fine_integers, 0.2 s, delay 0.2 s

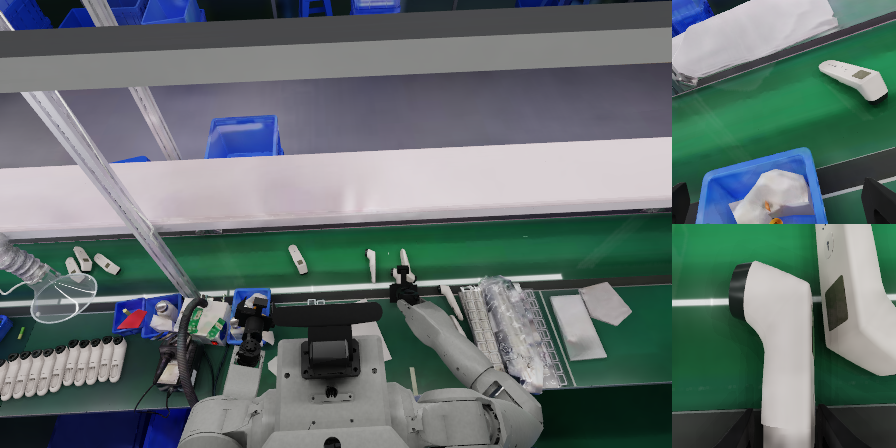R 547 -266 18, 61 -2 -79, -3 -100 0, 33. L 449 248 181, 93 -2 -37, -14 -94 -30, 90. Camera -88 -16 1400, 57 -1 -82, -5 -100 -2
54653,-26604,1806,29586,-444,10124,3289,44893,24766,18097,-24256,4255,-16529,8952

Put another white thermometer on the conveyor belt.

55101,-26880,2257,29504,-602,10214,1048,44861,24547,18196,-24256,4255,-16529,8935
